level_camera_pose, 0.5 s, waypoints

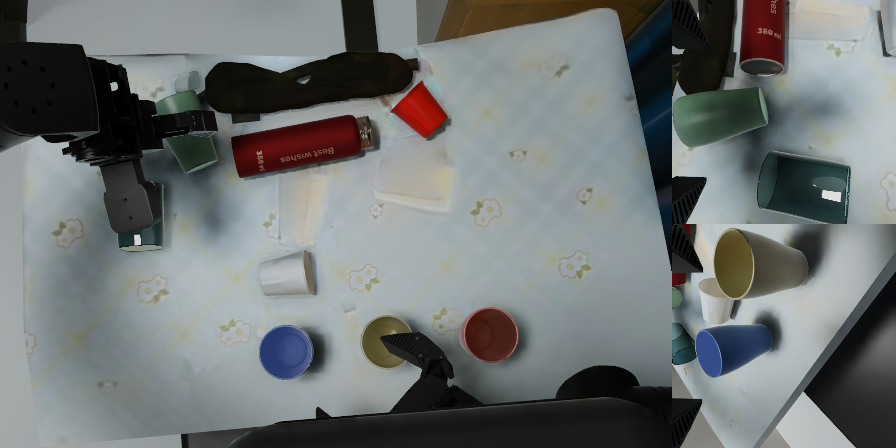R 13 864 -47, -57 76 31, -67 -21 -71, 108. L -220 900 258, 13 96 24, -98 17 -14, 108. Camera 1009, 0 99 15, 100 0 0
R503716238443576531433479429108 L445725314513596524402517486108

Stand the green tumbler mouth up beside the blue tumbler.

R508715237444577531421462452108 L445732318517598511410520462107
